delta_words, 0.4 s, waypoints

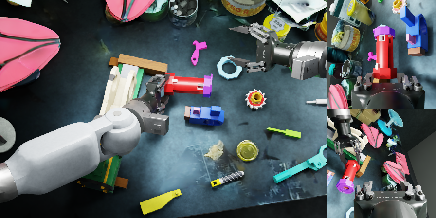R 162 1023 495, -74 52 43, 1 -63 78, 68. L 13 1191 452, 39 67 63, -2 69 -73, 56. Camera 1278, 0 95 31, 100 0 0

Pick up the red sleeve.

R left 1 down 33 near 4 tipaway 25 ccw 5 tipright 1 open 1 L right 0 tipaway 0 close 41
